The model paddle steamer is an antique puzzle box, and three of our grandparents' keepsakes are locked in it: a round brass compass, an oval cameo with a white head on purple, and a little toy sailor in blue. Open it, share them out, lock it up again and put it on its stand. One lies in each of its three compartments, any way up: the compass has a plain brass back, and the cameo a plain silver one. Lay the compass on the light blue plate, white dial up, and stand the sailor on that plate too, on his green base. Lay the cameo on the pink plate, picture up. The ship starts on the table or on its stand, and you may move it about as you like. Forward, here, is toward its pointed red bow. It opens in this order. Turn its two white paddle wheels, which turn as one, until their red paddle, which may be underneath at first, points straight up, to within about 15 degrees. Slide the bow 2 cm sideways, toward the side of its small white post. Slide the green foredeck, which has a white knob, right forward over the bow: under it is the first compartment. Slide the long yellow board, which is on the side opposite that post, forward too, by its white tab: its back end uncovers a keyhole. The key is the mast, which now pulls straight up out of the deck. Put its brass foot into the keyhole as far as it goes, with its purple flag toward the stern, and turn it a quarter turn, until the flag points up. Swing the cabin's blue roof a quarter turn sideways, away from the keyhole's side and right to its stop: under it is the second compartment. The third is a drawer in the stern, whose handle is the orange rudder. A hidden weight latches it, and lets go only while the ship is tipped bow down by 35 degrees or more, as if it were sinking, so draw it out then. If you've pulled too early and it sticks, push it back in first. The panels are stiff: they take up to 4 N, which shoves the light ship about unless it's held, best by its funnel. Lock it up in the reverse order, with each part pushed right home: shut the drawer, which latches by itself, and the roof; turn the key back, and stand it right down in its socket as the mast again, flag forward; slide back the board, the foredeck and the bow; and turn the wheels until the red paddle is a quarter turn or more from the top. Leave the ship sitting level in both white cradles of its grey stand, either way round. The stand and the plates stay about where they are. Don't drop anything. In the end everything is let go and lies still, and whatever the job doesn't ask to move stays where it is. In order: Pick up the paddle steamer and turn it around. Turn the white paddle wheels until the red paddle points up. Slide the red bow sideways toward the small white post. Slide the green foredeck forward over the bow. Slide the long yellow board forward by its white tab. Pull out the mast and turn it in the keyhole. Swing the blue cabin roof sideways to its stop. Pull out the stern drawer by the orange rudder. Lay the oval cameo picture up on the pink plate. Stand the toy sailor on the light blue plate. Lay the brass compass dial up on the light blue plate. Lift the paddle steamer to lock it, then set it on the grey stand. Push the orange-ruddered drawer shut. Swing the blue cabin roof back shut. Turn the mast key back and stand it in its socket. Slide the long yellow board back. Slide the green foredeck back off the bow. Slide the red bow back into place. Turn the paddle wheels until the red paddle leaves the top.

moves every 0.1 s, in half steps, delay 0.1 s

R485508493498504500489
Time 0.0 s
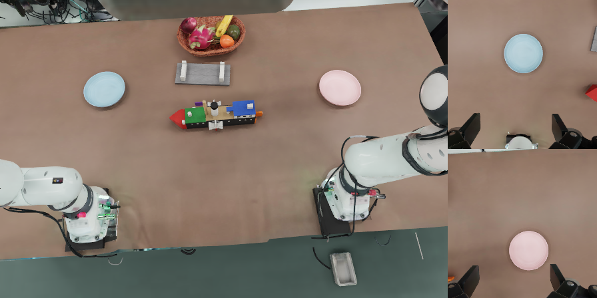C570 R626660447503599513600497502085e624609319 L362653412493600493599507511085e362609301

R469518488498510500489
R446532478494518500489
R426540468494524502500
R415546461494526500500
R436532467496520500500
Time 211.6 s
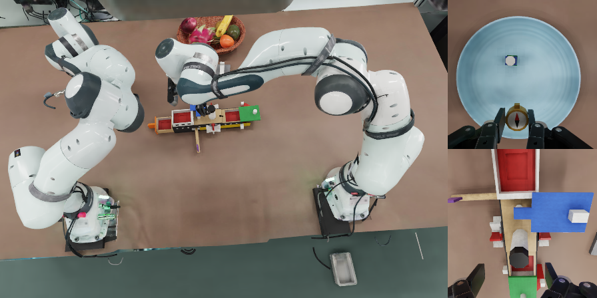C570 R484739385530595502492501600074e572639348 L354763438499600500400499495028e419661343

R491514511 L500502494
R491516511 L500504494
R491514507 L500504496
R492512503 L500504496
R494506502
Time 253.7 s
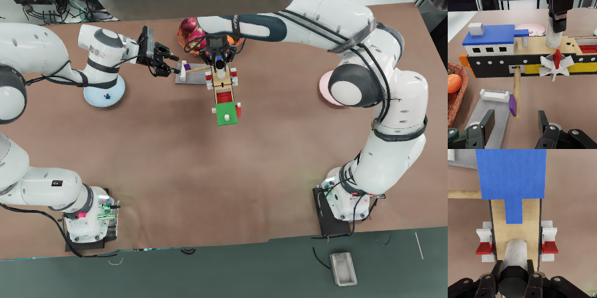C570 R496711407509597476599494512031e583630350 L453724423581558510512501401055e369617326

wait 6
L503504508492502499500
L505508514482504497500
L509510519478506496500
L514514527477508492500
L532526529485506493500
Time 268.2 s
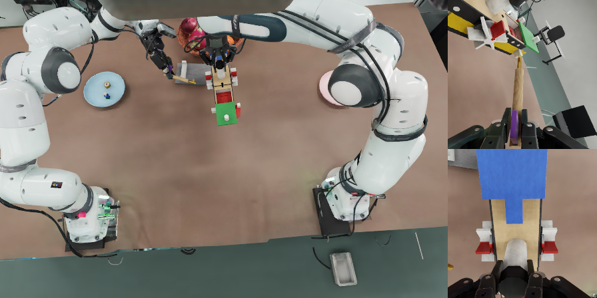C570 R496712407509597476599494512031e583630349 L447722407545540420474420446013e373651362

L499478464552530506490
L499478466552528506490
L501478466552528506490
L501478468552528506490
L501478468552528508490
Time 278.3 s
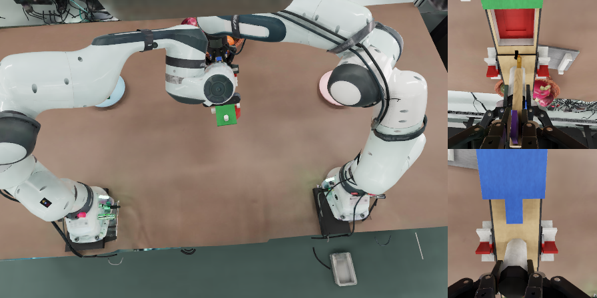C570 R496712407509597476599494511031e583631350 L494696401498570571401508489013e388616312

R500494500 L510526505
R500494500 L510520505
R500494498 L508504505
R500494498 L508490505
R500494498 L506486504498500496490
R500496496 L506482504496500498490
R502502496 L508488503
R502506494 L508492503
R502510494 L508496501
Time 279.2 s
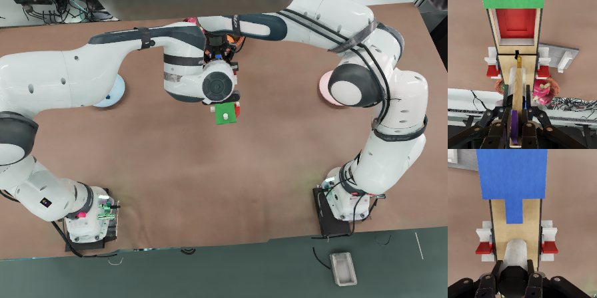C570 R496710407508597476599494511031e583630350 L493694402498570571401509488013e387616312

R502512494 L508498501
R502512496 L508498501
R502512496 L508498501
R502510498 L508496503
R502510500 L508496505
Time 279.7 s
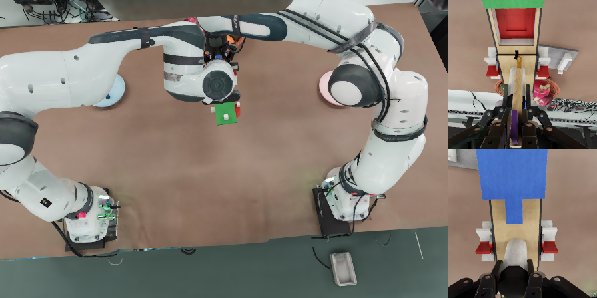C570 R496711406509597476599494512031e583630349 L494694401498571570401509488013e387616312

R502508502 L508496505
R502506502 L506498504
R500504504 L506500504
R500504504 L504502502
R498502504 L504504502
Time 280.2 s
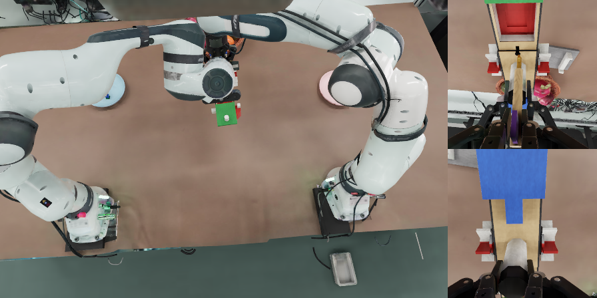C570 R496711406509596475599493512031e583630349 L494693402499571570401509489013e388616312

R498502504 L502504502
R498502504
R498502504
R498502504
hold
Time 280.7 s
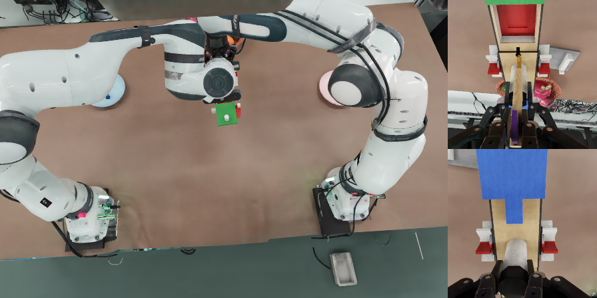C570 R496712407509597476599493512031e583630350 L495694402499571570401509489013e388616313

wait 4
L500502500
L502506500502498500490
L502506500
L502506500
L502504500
hold
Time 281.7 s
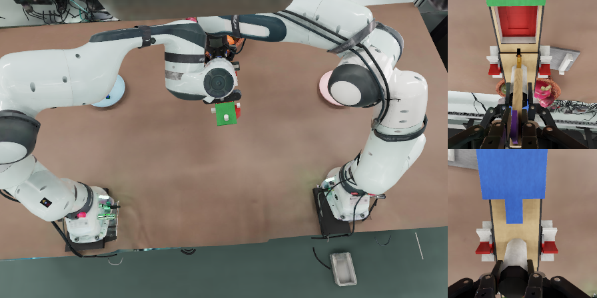C570 R496712407509597476599494511031e583630350 L495695402498572570401509489013e388616313

hold
hold
hold
L500496504
L498498504
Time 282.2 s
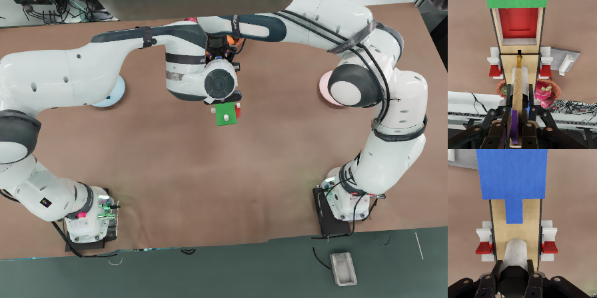C570 R496712407509597476599494512031e583630350 L495695402498571570401509488013e388616313

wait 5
L500502498
hold
L500508498
L500512500
L500516500
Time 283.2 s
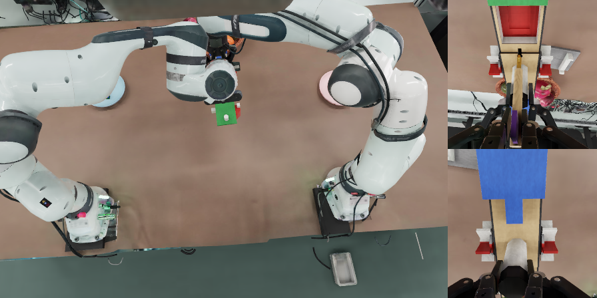C570 R496712407509597476599494512031e583630350 L495695402498571571401509488013e389616313

L500520500
L500522500
L500522498
L500520498
L500518498
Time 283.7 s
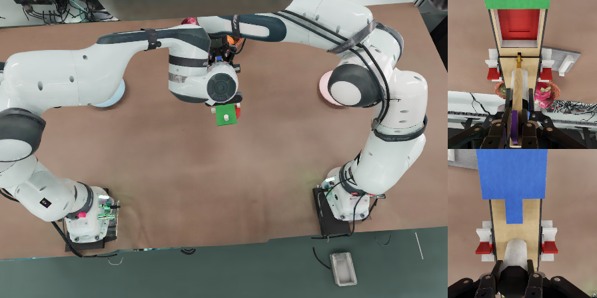C570 R496712407509597476599494512031e583630350 L495699402497571571401509487013e390617314

L498514498
L498510498
L498506496
L498504496
L498504496
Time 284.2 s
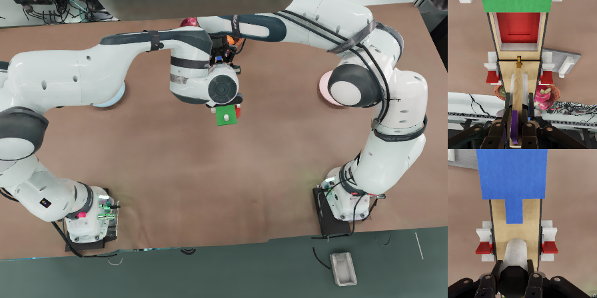C570 R496712407509597476599494512031e583630350 L495700402497571571401509487013e390618315

L498504498
L498502498
hold
L498498498
L498496498
L498496498
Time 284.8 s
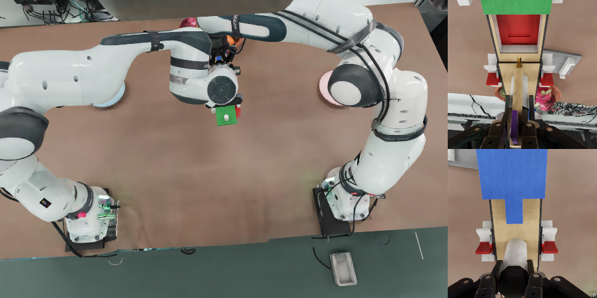C570 R496712407509597476599494512031e583630350 L495701402498571570401509488013e390618315

L498496498
L496496498
L498496498
L498496498
L498496498
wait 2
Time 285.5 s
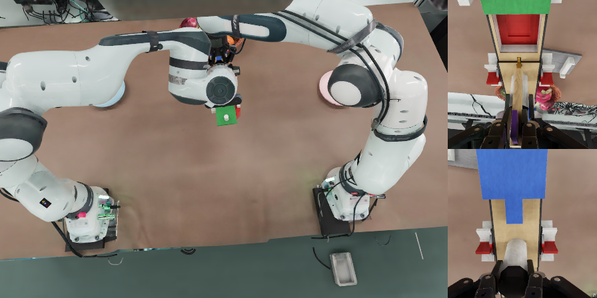C570 R496712407509597476599494512031e583630350 L495700402498571571401509488013e390617315

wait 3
L500510500498502502490
L500518500
L502526502
L502532502
L502530502
L502526502
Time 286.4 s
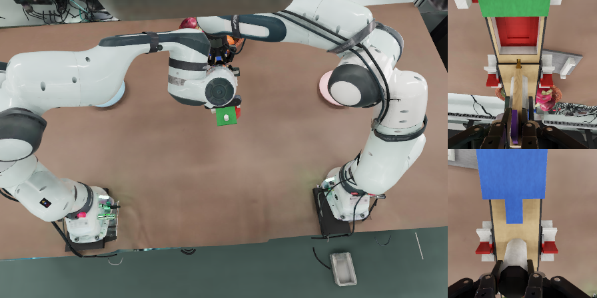C570 R496712407509597476599494512031e583630350 L495702401499571571401509489013e390617314

L502516504498498502520
L502510504498498502520
L502510504498498502520
L502510504498498502512
L503496492
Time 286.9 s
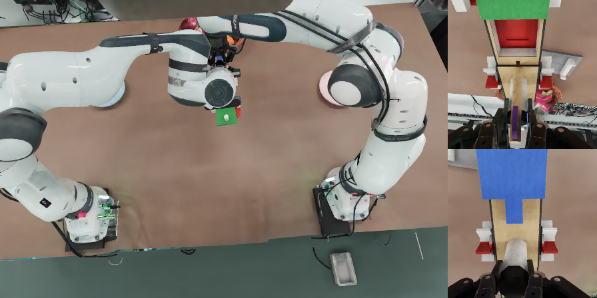C570 R496712407509597476599494512031e583630350 L495702401499571571401510489033e390617314

L504482478
L503462456498498502524
L501442438498498502524
L497438436496498502524
L482450444490494497512
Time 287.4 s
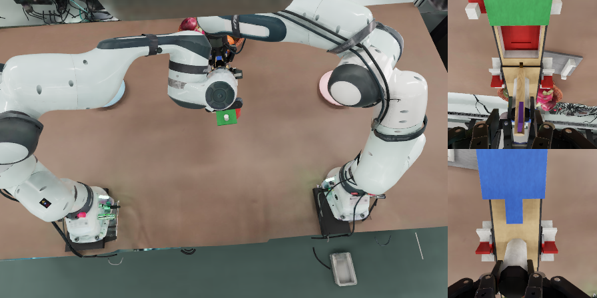C570 R496712407509597476599494512031e583630350 L497697396500570571401511489056e388616312

L469468457483492493500
L452488468471486484500
L442498473466484477500
R498498498498500502490 L439502479462484471500
R496498498496502502490 L437502481462484469500
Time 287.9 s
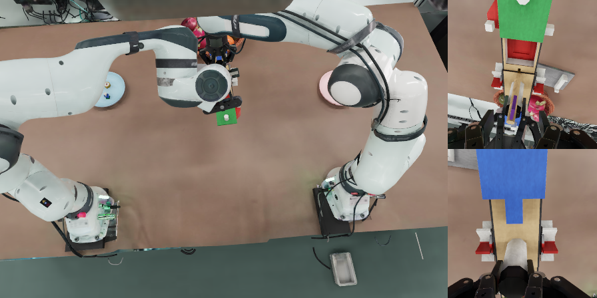C570 R496712407509597476599494512031e583630350 L492693389503580559405521476057e382612305

R494496496494508504490 L439504479462484467500
R492494495490512505490 L444504475462484467500
R492492497488516505490 L448506474462484467500
R492492501486520505490 L452506474462484467500
R492492501484522503490 L456508474465484465500
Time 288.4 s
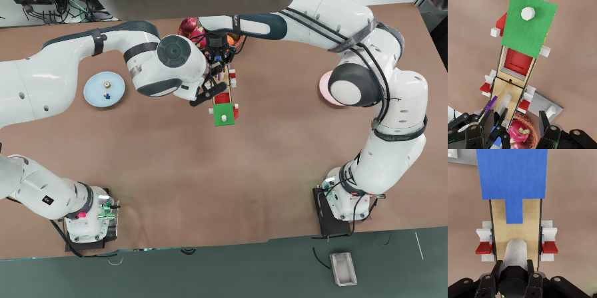C570 R495711406505596471600498508031e584630350 L482695386516591539416533456057e374610297

R490492501484524503490 L458508477465484465500
R490492501486520501490 L462510477465484465500
R490496501488518501490 L464512477465484465500
R492500501490512499490 L470512478465484463500
R492502501492510497490 L474514474465484463500
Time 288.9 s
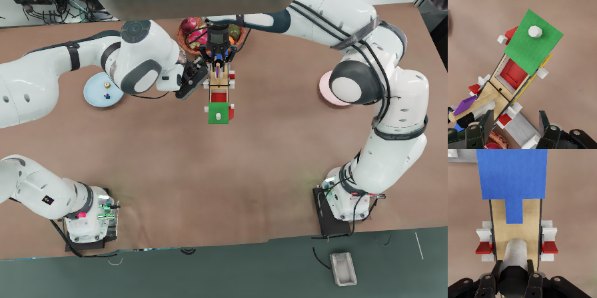C570 R494709405499594465600501500031e585631351 L475698383532592521432538437057e369609292

R494502502494508498490 L478516474465484463500
R492502501494508498490 L482516473465484463500
R494502504494506498490 L486516475465484461500
R494502506 L488516475465484461500
R496502504 L490518477467484461500
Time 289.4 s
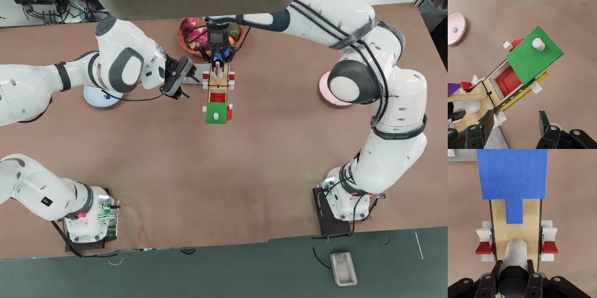C570 R494710405499593463600499497031e584632352 L471703380551586505452534419057e365608291

R496502502 L492518477467486461500
L496518478467486461500
R500496496 L498518476465486461500
R502496496 L504518476465486459500
R504496496 L508522481465486459500
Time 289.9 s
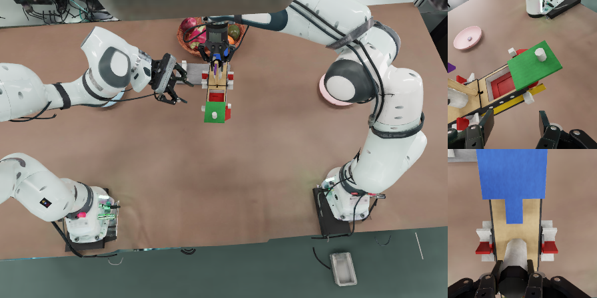C570 R493710406499593462600499496031e583633354 L467708378569572496471523407057e363608293

R504498498 L511526485465484459500
R504498498 L515530489465484459500
R504498498 L519534493465484459500
R504498498 L520532496467486461500
R504498498 L520524502476490468500
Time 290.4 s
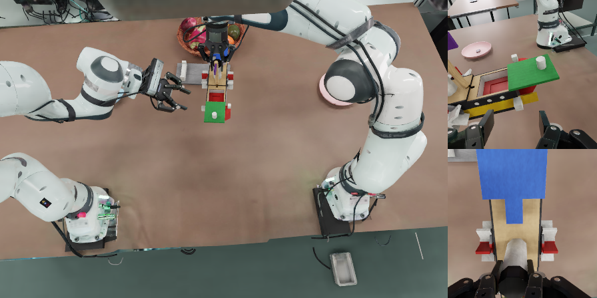C570 R493710406499593462600500496031e583633354 L467714374585553491487504401057e364609298

R504498498 L520518506482490473500
R504498498 L519512510486492475500
R504498498 L517508509488492475500
R504500498 L515508509490492475500
R504500498 L513506511494492479500
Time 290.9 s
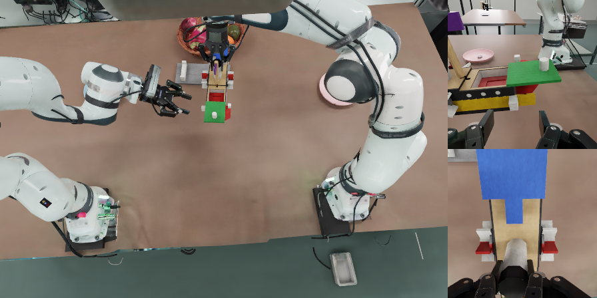C570 R493710406499593462600500496031e583633354 L468719373591541490493492401057e368610304

R504502498 L513506511494492479500
R504502498 L513506511494492479500
R504504498 L513502513495494482500
R502502498 L511500513499496486500
L511496515503498488500
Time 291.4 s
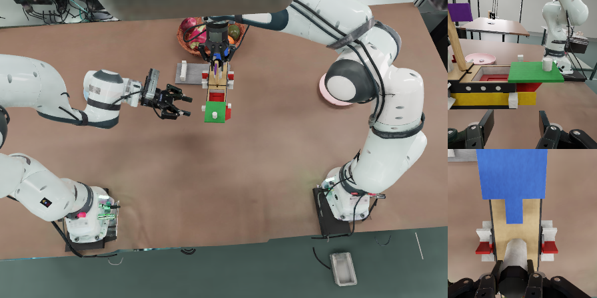C570 R493710406499593462600499496031e584633354 L469722373593535492497485401057e369610307

L511490515505498490500
L511488515507500491500
L511488515507498491500
L509492515505500492500
L507496513504500494500
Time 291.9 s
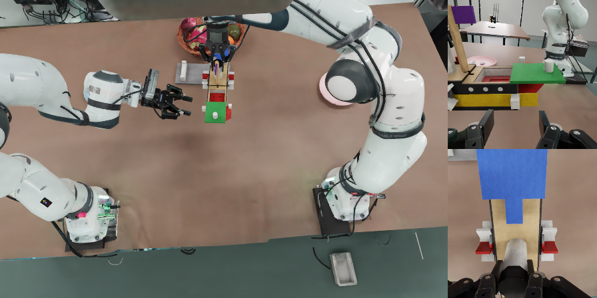C570 R494709406499593462600499496031e584633353 L469720374594532493497487401057e370611308

L505500508
L506502506
L504502502
hold
hold
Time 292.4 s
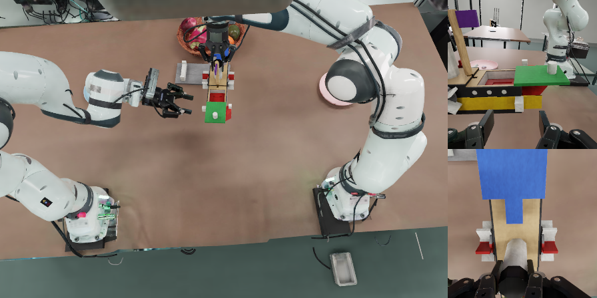C570 R494709406499593462600499496031e584633353 L470721375595531493497488401057e371611309

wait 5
L510502495
L523504494
L547512492498500500500
L571522490
L571528494
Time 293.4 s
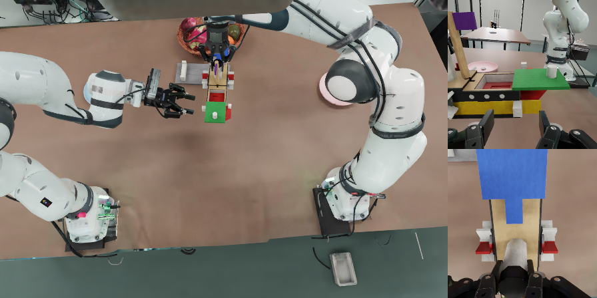C570 R493710406499593462600499496031e584633353 L474720374595529493497487401057e372612310

L562534497
L540528503
L521520508
L509514509
L504510506
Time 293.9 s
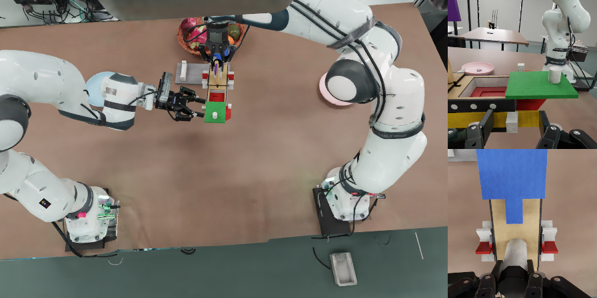C570 R493710406499593462600499496031e584633353 L481723373595529492496486401057e377613313

L502508504
L504506502
L504504500500500502460
L504502498500500500460
L502502500498500500460
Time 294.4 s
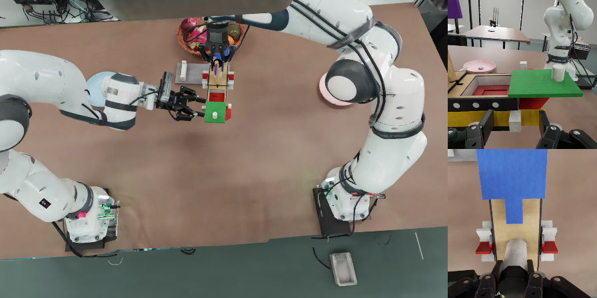C570 R493710406499593462600499496031e584633353 L482724374595530493496487401042e377613314

L500502500498500500460
L500502500498500500474
L500500498498502500484
L500500498498502500486
L500500498498502500486
